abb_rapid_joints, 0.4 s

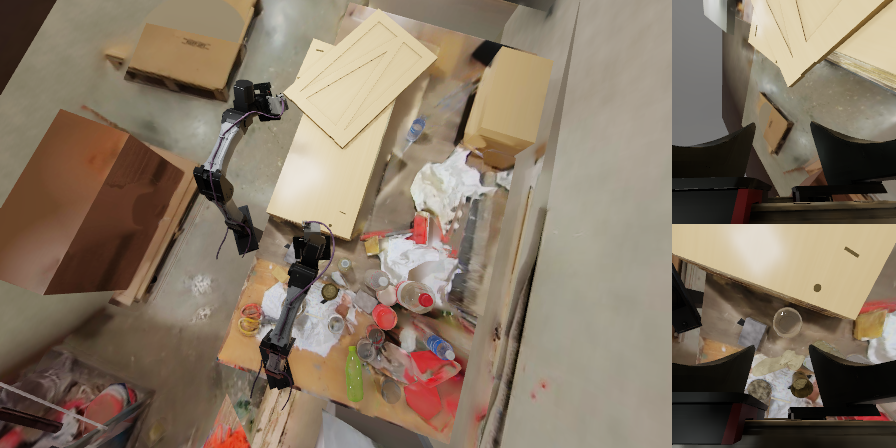R joints 52 127 133 -63 -12 -17, 302 113 188, 16 55 -82, 96 -29 -1, 86. L joints 56 106 101 -29 13 68, 305 754 256, 63 54 -55, -3 -69 -72, 87. Camera 362 9 1239, 5 16 -99, 95 -31 0
T_ROB_R: MoveAbsJ [51.6,127.4,133.3,-63.3,-12.2,-17.4], vmax, fine, tool0;
T_ROB_R: g_MoveTo 86.3;
T_ROB_L: MoveAbsJ [55.8,105.8,100.7,-29.1,12.8,68.2], vmax, fine, tool0;
T_ROB_L: g_MoveTo 87.0;

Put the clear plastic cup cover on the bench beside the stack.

T_ROB_R: MoveAbsJ [51.6,125.9,133.6,-63.3,-13.4,-17.6], vmax, fine, tool0;
T_ROB_R: g_MoveTo 87.0;
